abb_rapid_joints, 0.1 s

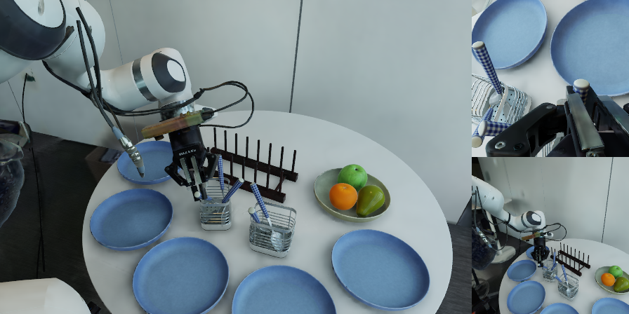R joints 45 50 -34 -90 3 98 -6, 525 74 147, -47 -49 -74, -38 87 -33, 15. Camera 10 -251 710, 73 33 -60, 41 -91 0
MoveAbsJ [44.6,49.8,-34.2,-90.5,3.2,97.9,-5.8], vmax, fine, tool0;
g_MoveTo 14.8;

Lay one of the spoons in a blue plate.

MoveAbsJ [50.5,38.6,-37.5,-101.5,-0.6,97.0,-4.7], vmax, fine, tool0;
g_MoveTo 0.2;
